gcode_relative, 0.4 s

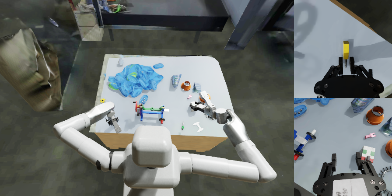R 438 -321 236, 67 38 -64, 50 -87 0, 40. L 355 301 11, -1 2 -100, -54 84 2, 14. Camera -122 19 1243, 51 1 -86, 3 -100 1

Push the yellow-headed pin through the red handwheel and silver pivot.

T1 G91 G1 X0.0 Y0.0 Z0.0 A0.0 B0.0 C0.0 S39.5
T2 G91 G1 X0.0 Y0.4 Z-0.2 A0.1 B-0.3 C0.2 S0.0
